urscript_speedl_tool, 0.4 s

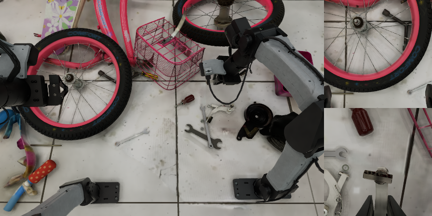R 209 607 315, -25 97 -2, -12 -1 99, 15. L -299 415 190, -1 89 45, 100 0 2, 98. Camera 719, 0 95 32, 100 0 0

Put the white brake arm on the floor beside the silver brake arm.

speedl(in_tool([-0.037, -0.003, 0.150, 0.00, -0.01, 0.02]), a=5) # right
rq_move(255) # right
speedl(in_tool([0.000, 0.000, 0.000, 0.00, 0.00, 0.00]), a=5) # left
rq_move(0) # left
